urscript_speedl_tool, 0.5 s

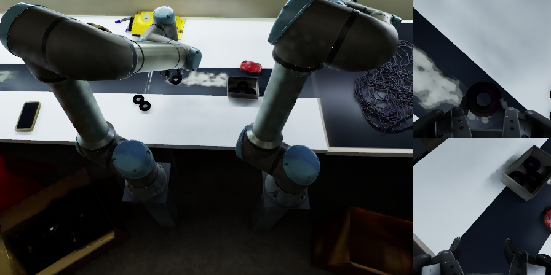R 387 844 804, -27 94 -21, -62 0 79, 63. L -156 897 814, 0 100 1, -78 0 -62, 46. Camera 976, -2 87 49, 100 2 0

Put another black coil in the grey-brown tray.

speedl(in_tool([0.000, 0.000, 0.000, 0.00, 0.00, 0.00]), a=5) # right
rq_move(73) # right
speedl(in_tool([0.217, -0.267, 0.002, 0.00, 0.00, 0.00]), a=5) # left
rq_move(241) # left
